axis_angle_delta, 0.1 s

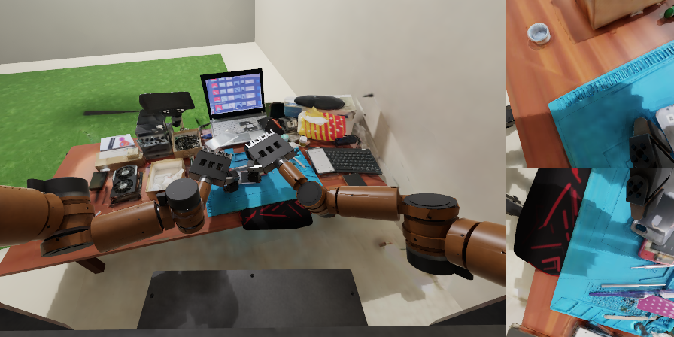R 695 -28 60, 3 1 -100, -99 15 -3, 89, tips -94 -64 157, -131 -157 152, -107 -178 151, -37 -90 43, -19 -109 35. L 674 116 18, 3 0 -100, 88 47 2, 88, tips -92 68 154, -131 159 151, -106 177 150, -37 90 42, -18 109 35. Base. Camera 95 -1 711, 68 0 -73, -1 -100 0

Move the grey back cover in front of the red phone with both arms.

right position: 0.0 0.0 0.0; gripper: 8.9; thumb: 0.0 0.0 0.0; index: 0.0 0.0 0.0; middle: 0.1 0.1 0.0; ring: -0.1 0.0 -0.1; little: 0.0 0.0 0.0
left position: -0.1 0.1 0.2; rotation: 0.93 0.04 0.35 0.2; gripper: 8.7; thumb: -0.1 0.0 0.0; index: 0.0 0.0 0.0; middle: 0.0 0.0 0.0; ring: 0.0 0.0 0.0; little: 0.0 0.0 0.0
base: 0.0 0.0 0.0
